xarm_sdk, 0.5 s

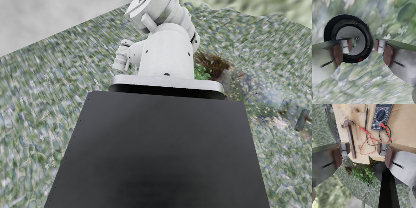R 538 -311 868, 32 27 -91, -70 -58 -42, 101. L -199 762 34, 0 1 -100, -9 -100 -1, 87. Base. Head 95 62. Camera -4 64 1229, -4 47 -88, 100 9 0
right.set_servo_cartesian([538.0, -310.6, 868.1, -155.2, 0.1, -50.4])
right.set_gripper_position(850)
left.set_servo_cartesian([-199.4, 762.4, 34.1, -179.6, 0.2, -5.2])
left.set_gripper_position(726)
base.move(0.0, 0.0, 0.0)
head.move(95.0, 61.9)

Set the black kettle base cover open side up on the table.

right.set_servo_cartesian([538.0, -310.6, 868.4, -155.1, 0.2, -50.4])
right.set_gripper_position(846)
left.set_servo_cartesian([-199.5, 762.4, 29.6, -179.6, 0.2, -5.3])
left.set_gripper_position(737)
head.move(94.9, 61.9)
